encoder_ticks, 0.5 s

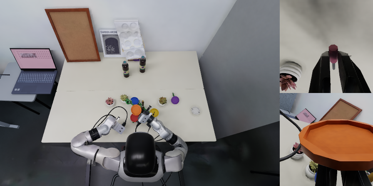R joints -32 -29 33 -38 6 27 6, 295 49 227, 60 79 9, 64 -55 54, 6. L joints -53 83 -58 -39 20 28 -77, 227 198 65, 15 10 -98, -83 55 -7, 11. Camera -9 14 1030, 44 1 -90, 3 -100 1
1689,1719,2428,1615,2111,2354,2119,6,1450,2998,1382,1605,2273,2365,1170,11

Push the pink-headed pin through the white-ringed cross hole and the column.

1556,1617,2140,1764,2468,2449,2430,0,1433,3003,1451,1720,2198,2057,1345,0
